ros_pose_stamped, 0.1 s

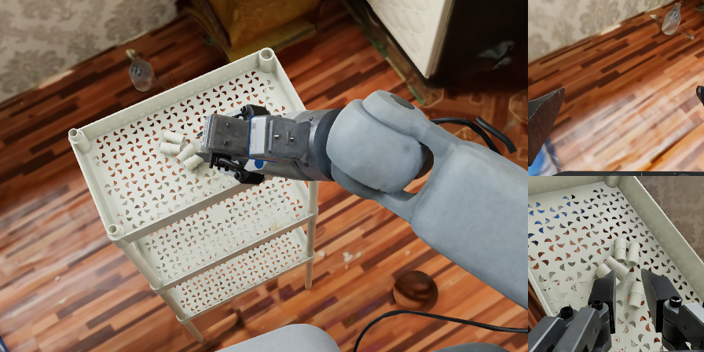R 395 -16 841, 53 53 -67, 84 -41 35, 23. L 658 450 382, 74 -32 -59, -37 -93 3, 101. Camera -2 -5 1658, 37 -8 -92, -32 -95 -5
right_pose: {position: {x: 0.3949, y: -0.0163, z: 0.8406}, orientation: {x: -0.735, y: -0.542, z: -0.404, w: 0.061}}
right_gripper: {position: 0.0227}
left_pose: {position: {x: 0.6577, y: 0.4502, z: 0.3824}, orientation: {x: 0.876, y: -0.163, z: 0.443, w: 0.098}}
left_gripper: {position: 0.1014}

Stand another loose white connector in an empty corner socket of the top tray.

right_pose: {position: {x: 0.4005, y: -0.0284, z: 0.8381}, orientation: {x: -0.781, y: -0.480, z: -0.388, w: 0.093}}
right_gripper: {position: 0.0236}
